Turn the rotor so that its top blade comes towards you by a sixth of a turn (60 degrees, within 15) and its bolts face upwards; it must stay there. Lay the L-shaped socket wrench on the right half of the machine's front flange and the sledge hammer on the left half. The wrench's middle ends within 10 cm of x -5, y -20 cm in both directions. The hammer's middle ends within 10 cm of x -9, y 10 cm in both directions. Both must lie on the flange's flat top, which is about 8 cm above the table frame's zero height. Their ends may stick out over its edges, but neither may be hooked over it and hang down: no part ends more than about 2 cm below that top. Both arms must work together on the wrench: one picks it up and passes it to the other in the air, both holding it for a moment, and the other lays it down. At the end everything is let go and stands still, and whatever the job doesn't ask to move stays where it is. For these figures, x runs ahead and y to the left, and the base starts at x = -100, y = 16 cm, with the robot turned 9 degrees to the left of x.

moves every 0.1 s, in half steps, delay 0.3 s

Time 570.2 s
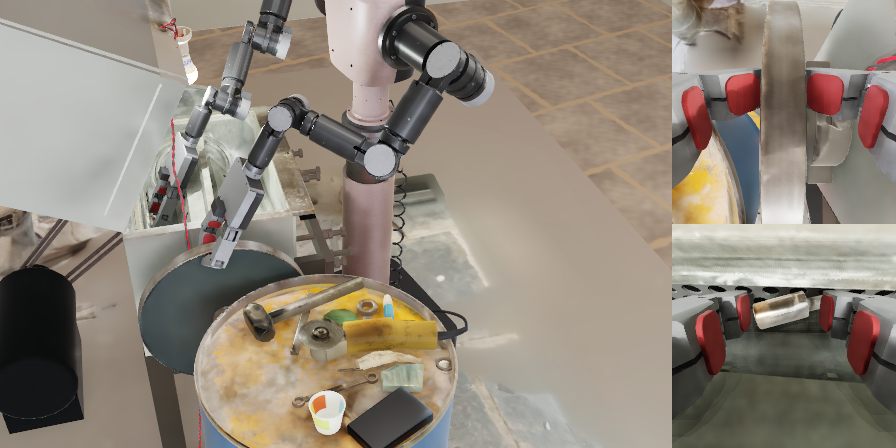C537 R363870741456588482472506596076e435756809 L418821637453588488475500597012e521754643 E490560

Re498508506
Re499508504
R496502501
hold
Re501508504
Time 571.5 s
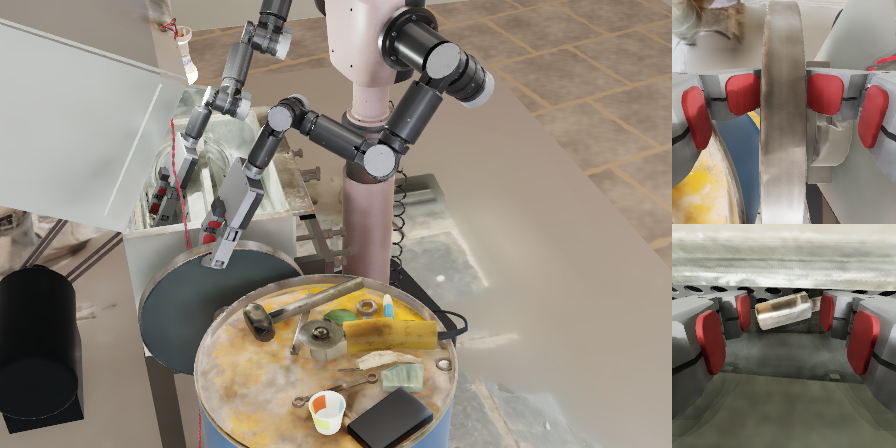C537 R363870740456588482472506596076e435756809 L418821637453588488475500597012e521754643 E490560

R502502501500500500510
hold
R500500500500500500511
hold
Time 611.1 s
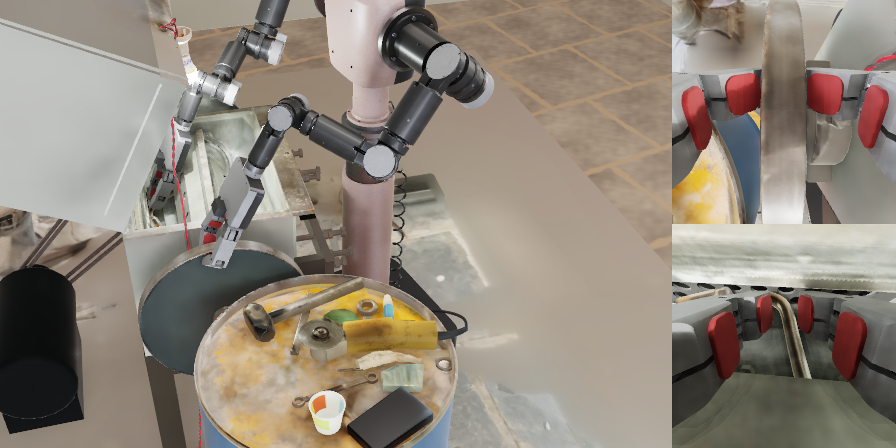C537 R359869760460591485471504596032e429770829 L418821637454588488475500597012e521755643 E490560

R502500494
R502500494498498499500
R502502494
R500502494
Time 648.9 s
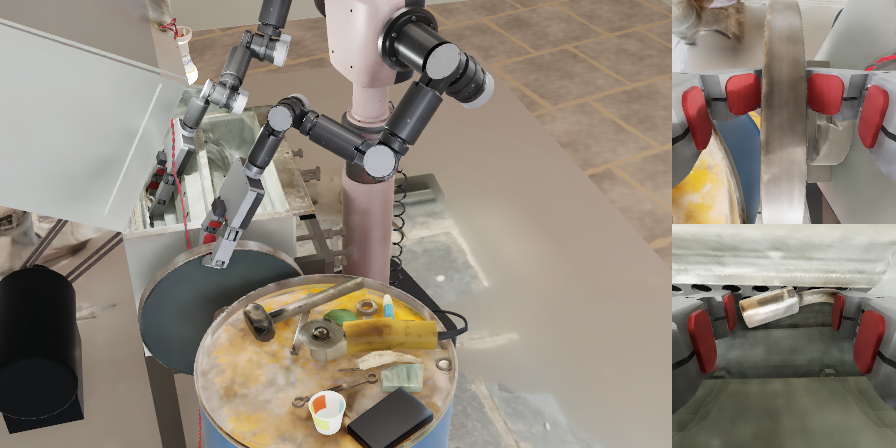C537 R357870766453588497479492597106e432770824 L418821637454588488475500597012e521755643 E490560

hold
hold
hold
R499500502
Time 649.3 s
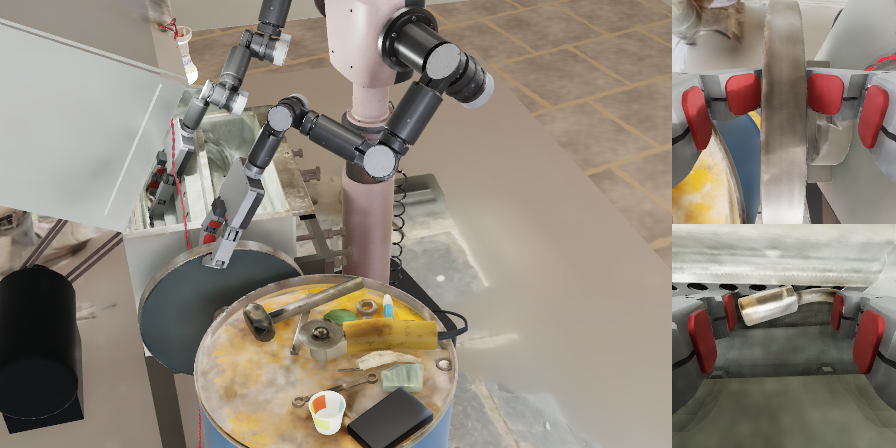C537 R357870767453588499479491597106e432768822 L418821637454588488475500597012e521755643 E490560

hold
R499502504
R498502506
hold
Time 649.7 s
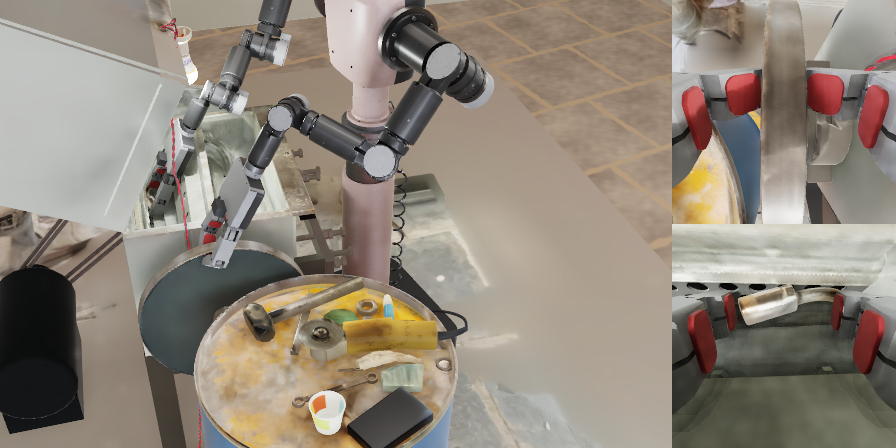C537 R357870767453588499480490597106e433768822 L418821637454588488475500597012e521755643 E490560

hold
hold
hold
R501500498500500500471
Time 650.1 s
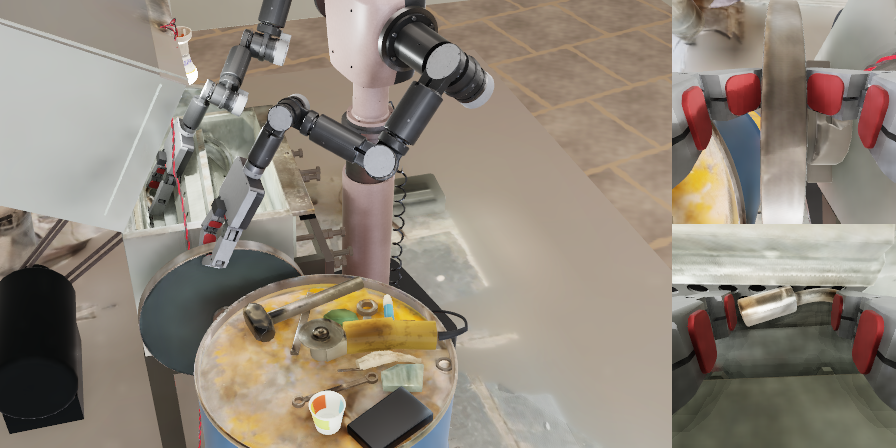C537 R357869767453588499480491598106e432768822 L418821637454588488475500597012e521755643 E490560

R501502496500500500471
R499502496
R499500496
hold
R501500496
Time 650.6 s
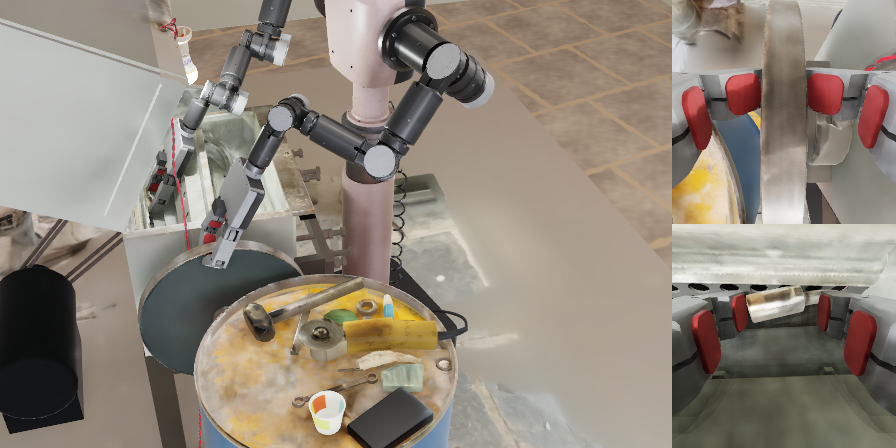C537 R357870766453588499480491597077e432768821 L418821637453588488475500597012e521755643 E490560

R501502496
R501502496
R499500496
R499500496
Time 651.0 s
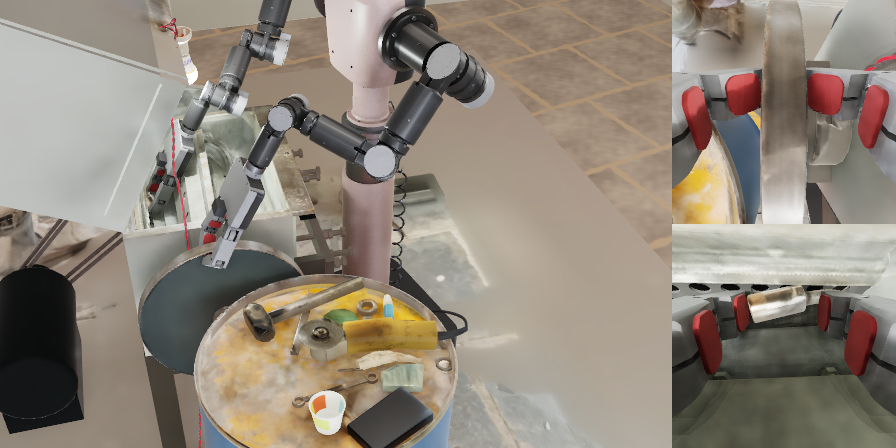C537 R357870766453588499480490598077e433767820 L418821637453588488475500597012e521755643 E490560

hold
R501500496
R502502494
R500500494
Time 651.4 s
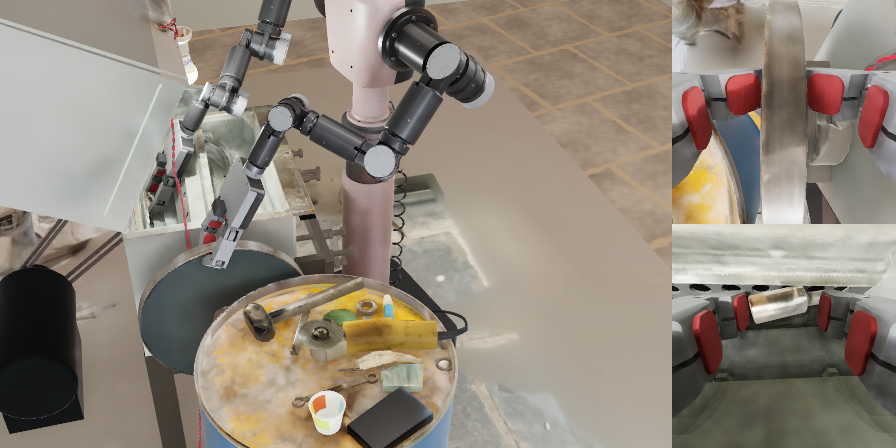C537 R357870766453588499480490598077e433766819 L418821637453588488475500597012e521755643 E490560

hold
hold
hold
hold
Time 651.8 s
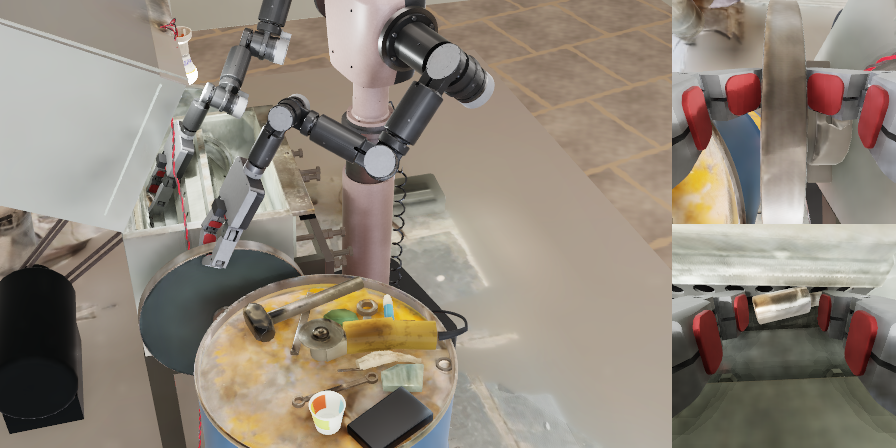C537 R357870765453588499480490598077e433766818 L418821637453588488475500597012e521755643 E490560

hold
R499502502
hold
R499502502
R499502504
R498500506
R500500506
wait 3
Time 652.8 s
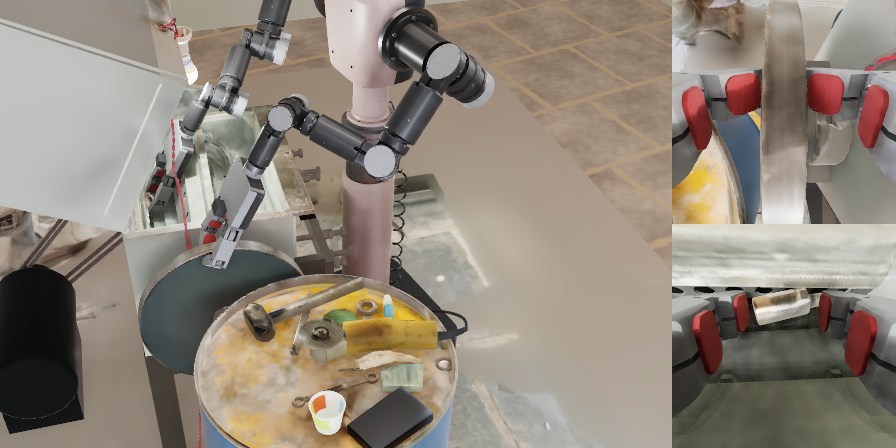C537 R357870765453588499480490598077e433766819 L418821637453588488475500597012e521755643 E490560

hold
R499502502
R499502504
hold
R499500504
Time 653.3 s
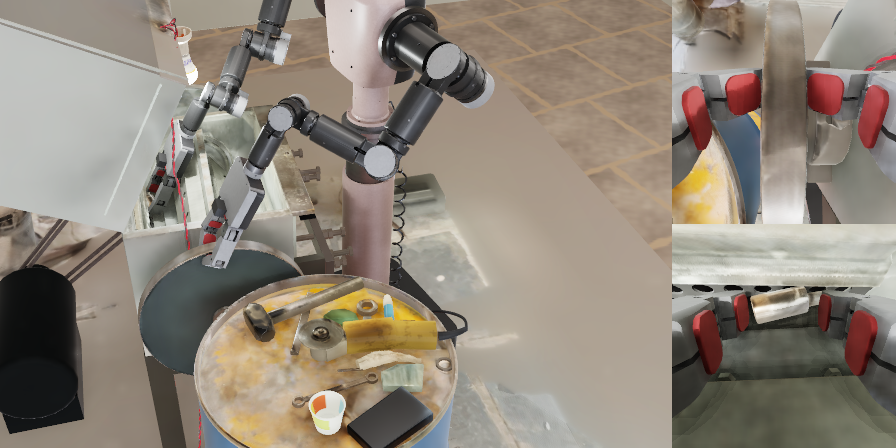C537 R357870765453588499480490598077e433766819 L418821637453588488475500597012e521755643 E490560

hold
hold
hold
hold
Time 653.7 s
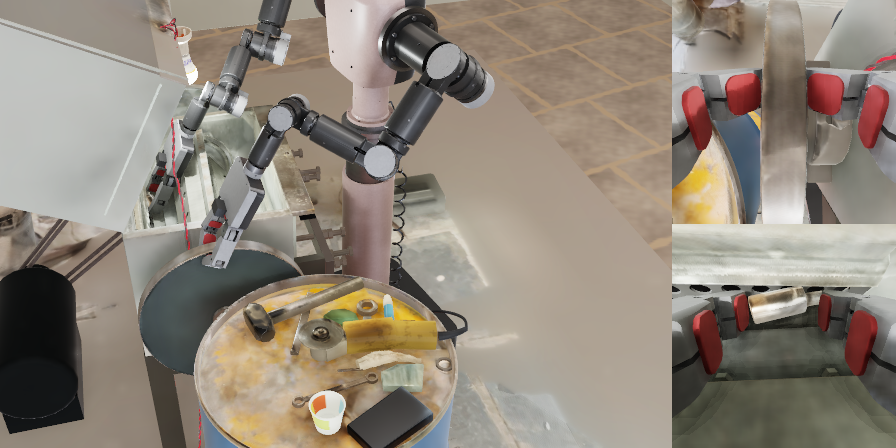C537 R357870766453588499480490598077e433767820 L418821637453588488475500597012e521755643 E490560

hold
hold
R499502504
R498502506
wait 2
R499500504
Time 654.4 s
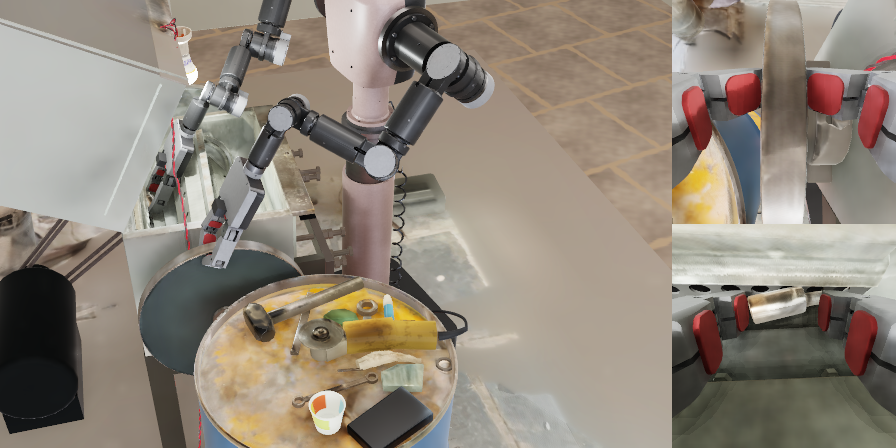C537 R357870766453588499480491598077e432767820 L418821637453588488475500597012e521755643 E490560

R499500504
hold
hold
hold
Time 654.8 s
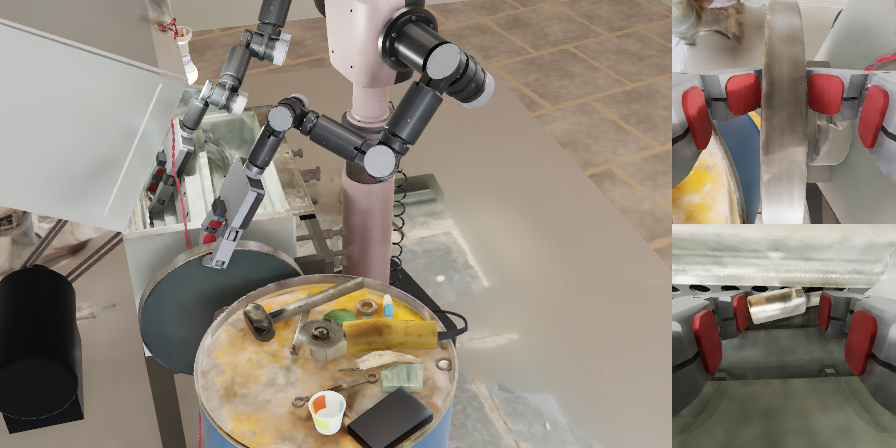C537 R357870766453588498480491597077e432768821 L418821637453588488475500597012e521755643 E490560

hold
R499502504
R499500504
hold
R499502504
R498502506
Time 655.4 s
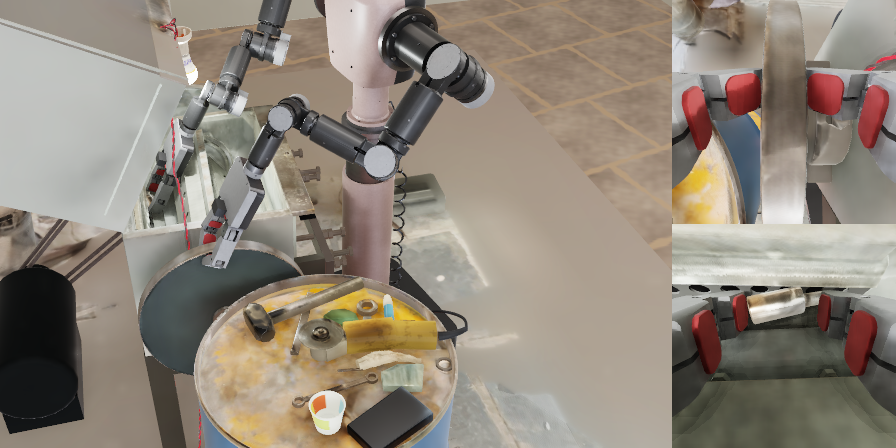C537 R357870766453588498480491597077e432768821 L418821637453588488475500597012e521755643 E490560

hold
hold
hold
hold
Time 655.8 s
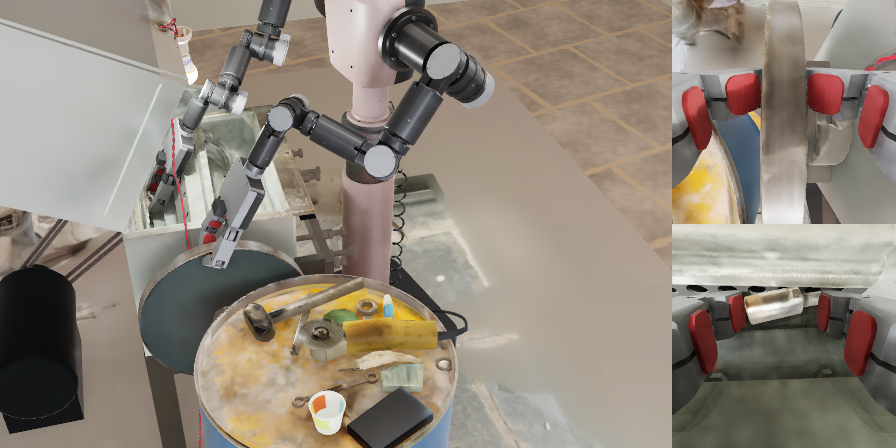C537 R357870767453588498479491597078e432769822 L418821637453588488475500597012e521755643 E490560

hold
R502498501
R504496501
R504498501
R504498501
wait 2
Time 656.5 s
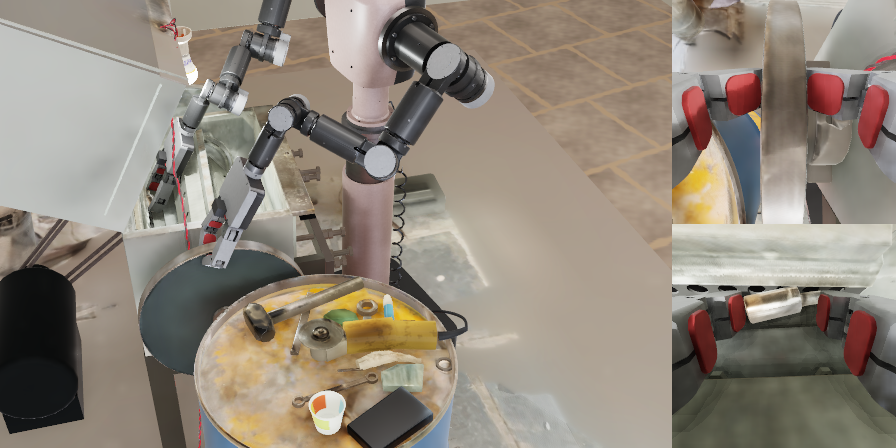C537 R357869767453588498480491598077e432769823 L418821637453588488475500597012e521755643 E490560

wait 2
R502500501499498497500
R504498499
R504496501
R504496499
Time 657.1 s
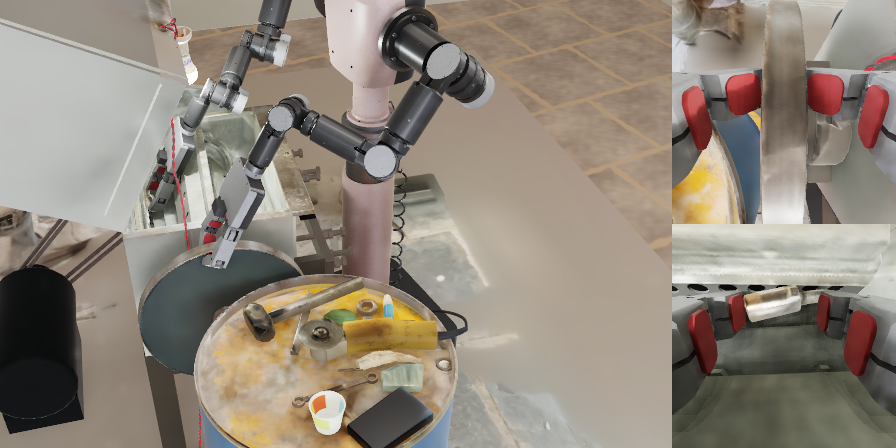C537 R357869767453588498480491598077e432769823 L418821637453588488475500597012e521755643 E490560

hold
hold
hold
hold
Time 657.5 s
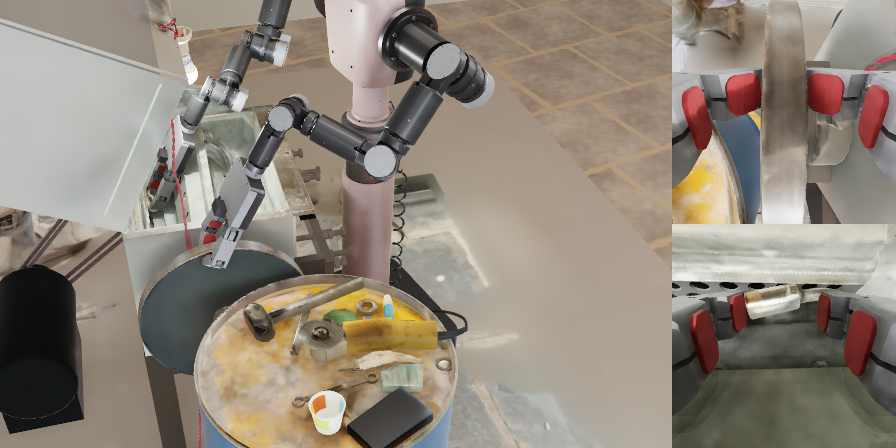C537 R358868768454589498479491597077e432770824 L418821637453588488475500597012e521755643 E490560

R499502497498498499514
R499502497496498499514
R497502497494498500500
R498502495494498500500
hold
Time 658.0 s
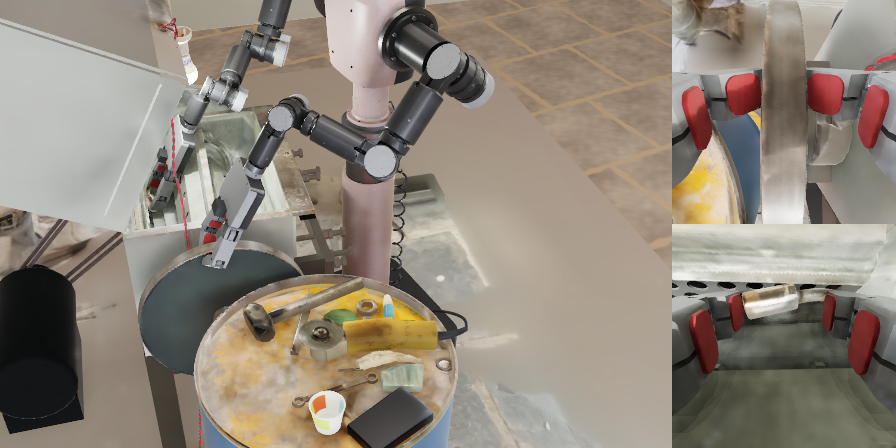C537 R358868768454589498479491597087e432771825 L418821637453588488475500597012e521755643 E490560

R499502497497498501500
R497502497496496501500
hold
hold
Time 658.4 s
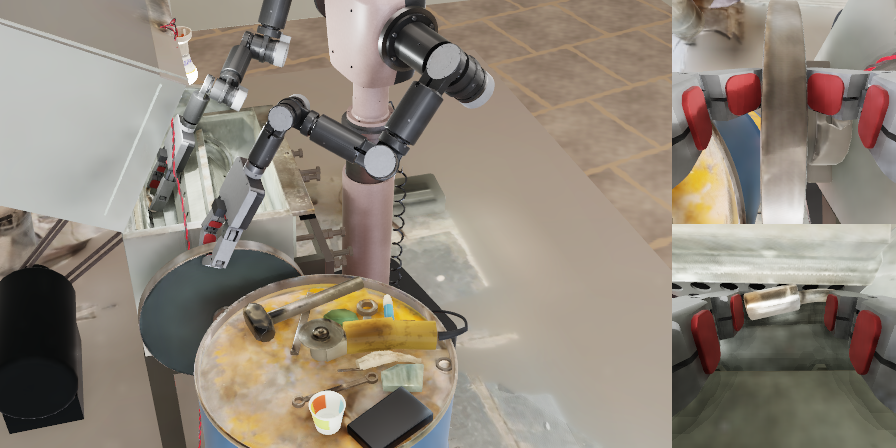C537 R358868768454589495478495597090e432772827 L418821637453588488475500597012e521755643 E490560

hold
hold
R499502497
R498504499
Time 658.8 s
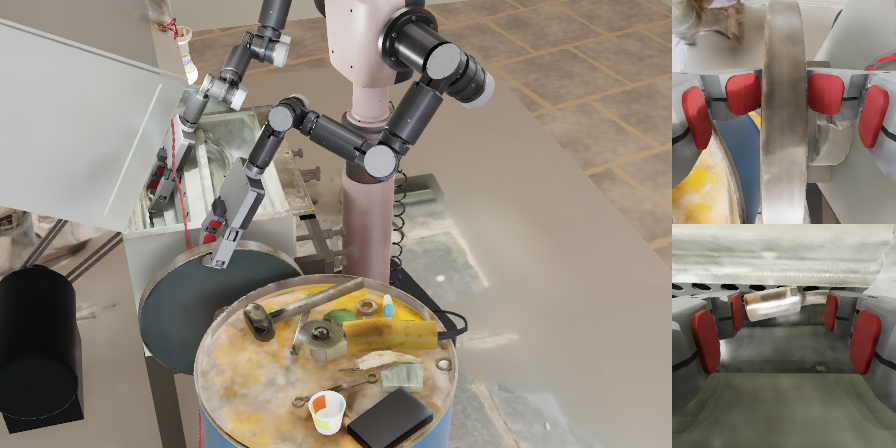C537 R357869768454588493477496597090e432773829 L418821637453588488475500597012e521755643 E490560

R496504499
R499506497
R498504499
hold
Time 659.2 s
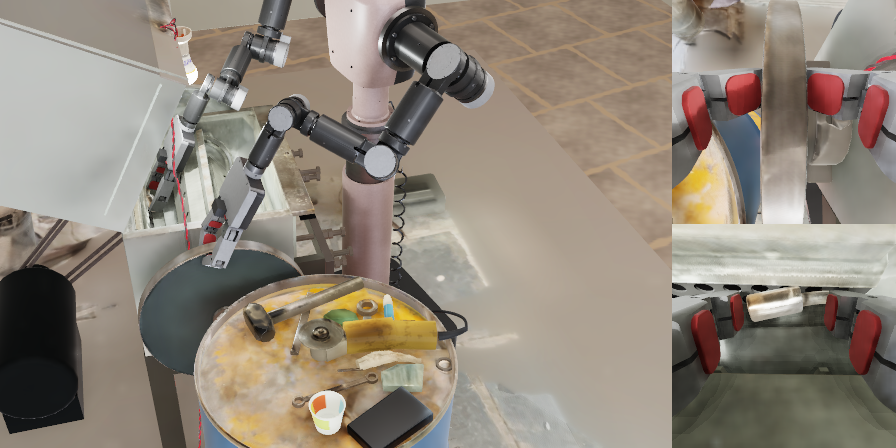C537 R357869767454588492476497597090e432773829 L418821637453588488475500597012e521755643 E490560

hold
hold
hold
R498504499
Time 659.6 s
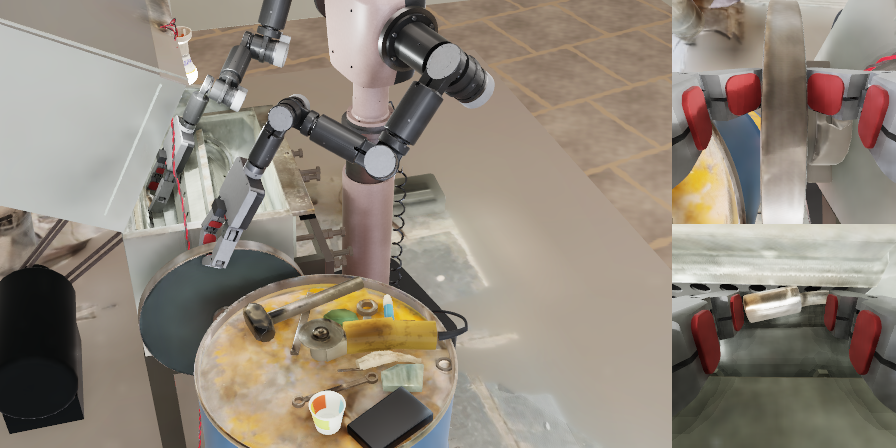C537 R357870767454588492477496597090e432773829 L418821637453588488475500597012e521755643 E490560

R498506499
R498504499
R498504499
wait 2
R500500500
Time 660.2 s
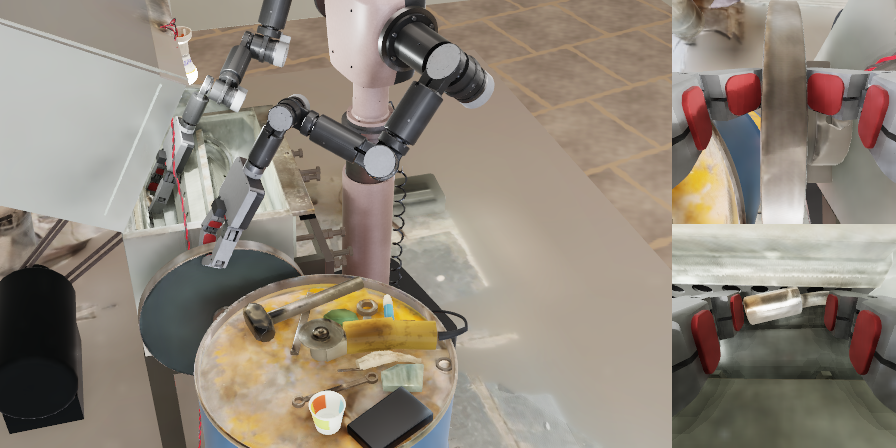C537 R357870767454588492477497597090e432773829 L418821637453588488475500597012e521755643 E490560

hold
hold
hold
hold
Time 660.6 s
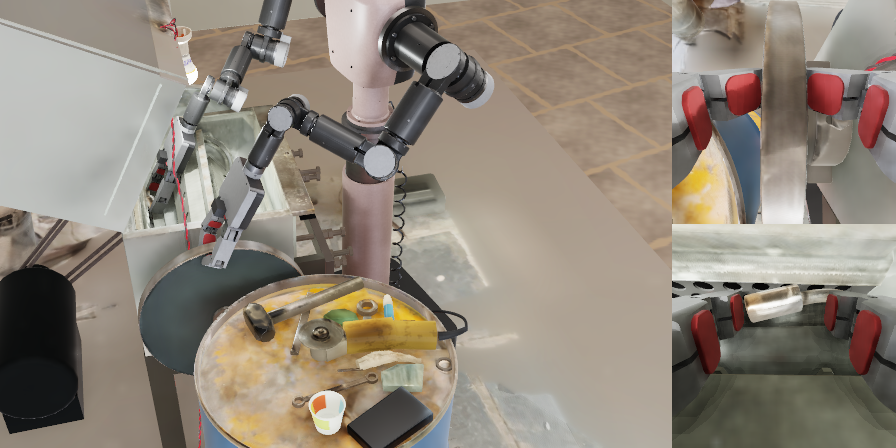C537 R358870767454588492476497597090e432773829 L418821637453588488475500597012e521755643 E490560

R498500499
R496498499504504501500
hold
R501500496
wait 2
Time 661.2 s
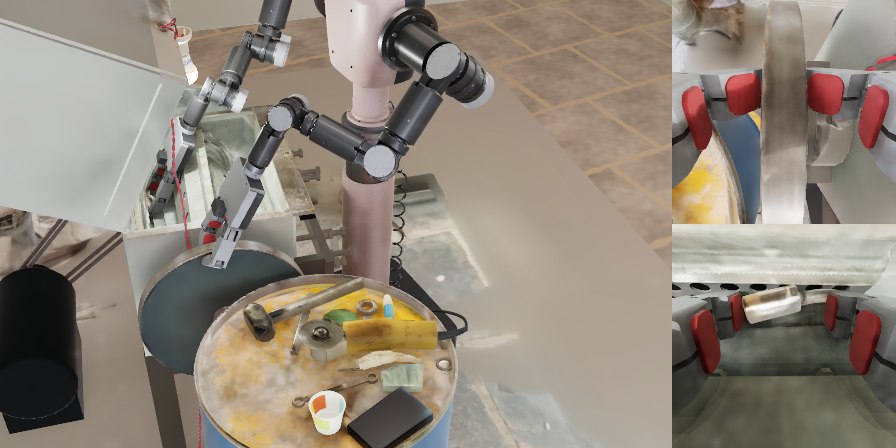C537 R357870767454588494478495597090e432772827 L418821637453588488475500597012e521755643 E490560

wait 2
R501500498
R499500496
R499502496
R499504496
R500504494
R500502494
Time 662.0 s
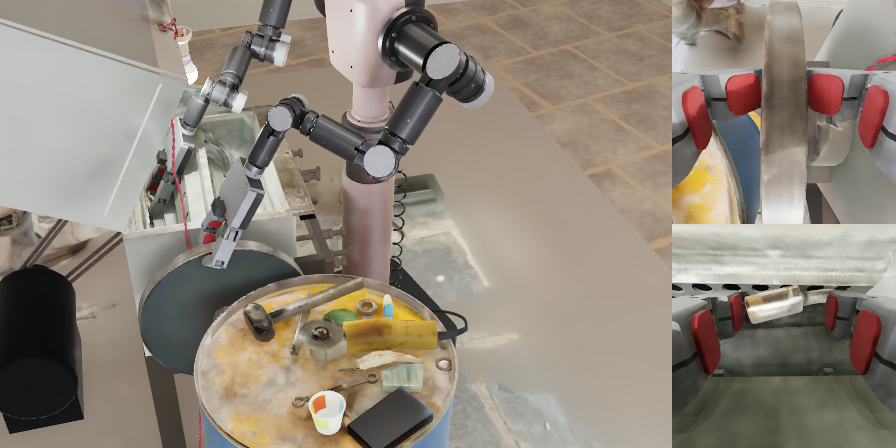C537 R357870766453588495478495597090e432771826 L418821637453588488475500597012e521755643 E490560

R499502496
R501502496
R502502494
R500500494
